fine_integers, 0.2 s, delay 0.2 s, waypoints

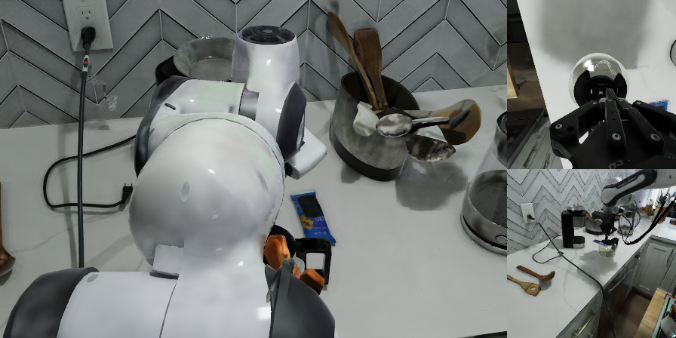R 529 -141 125, -1 0 -100, 100 -7 -1, 0. Camera -152 -35 879, 73 -10 -68, -12 -99 1
52904,-14145,12468,-22933,-21385,137,0

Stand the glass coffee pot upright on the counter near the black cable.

52271,-16199,12961,-22967,-21426,71,4326
